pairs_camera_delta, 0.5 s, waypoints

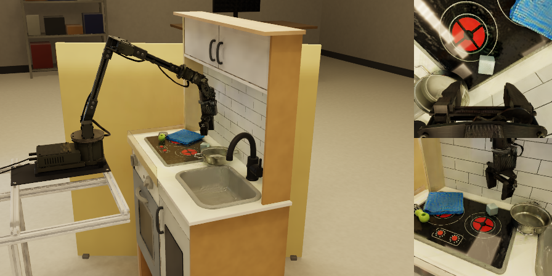R 3 -26 1439, 13 95 30, 24 -32 92, 56. Camera 538, 1 -94 -34

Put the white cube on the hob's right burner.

position x=-6 y=+17 z=+16 rotation rx=+3.1 ry=+4.0 rz=+7.6
